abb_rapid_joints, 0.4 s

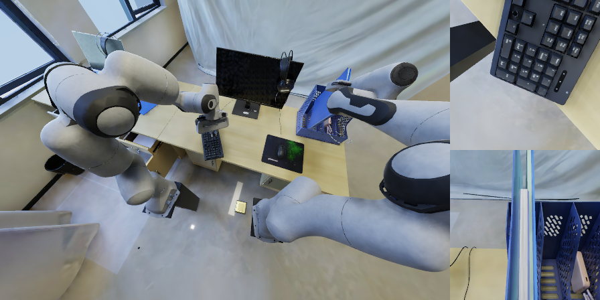R joints 57 -22 -78 -128 -25 164 45, 577 -560 425, 68 -9 -73, -13 -99 0, 13. L joints -44 5 16 -134 -22 115 -11, 352 75 200, -46 -11 -88, 61 -76 -22, 0. Camera -90 -80 867, 46 9 -88, 19 -98 0
T_ROB_R: MoveAbsJ [56.6,-21.9,-78.4,-127.8,-24.6,163.6,44.6], vmax, fine, tool0;
T_ROB_R: g_MoveTo 12.8;
T_ROB_L: MoveAbsJ [-44.1,5.0,16.4,-134.3,-21.8,115.1,-10.6], vmax, fine, tool0;
T_ROB_L: g_MoveTo 0.0;

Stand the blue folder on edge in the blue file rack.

T_ROB_R: MoveAbsJ [79.0,-20.5,-99.3,-121.4,-22.4,166.8,43.2], vmax, fine, tool0;
T_ROB_R: g_MoveTo 0.0;
